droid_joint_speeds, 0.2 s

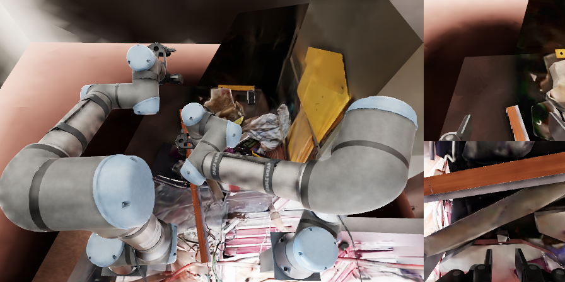R joints -29 -100 -115 -65 87 -32, 347 10 77, -4 -17 -98, 100 4 -5, 29. L joints -86 -94 -111 -34 85 5, 618 194 251, 53 -5 -85, -5 -100 3, 87. Camera -84 -8 960, 51 1 -86, 2 -100 0

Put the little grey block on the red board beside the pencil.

[0.00, -0.16, -0.12, 0.28, -0.01, -0.04, 0.67, 0.00, 0.00, 0.00, 0.00, 0.00, 0.00, 0.01]
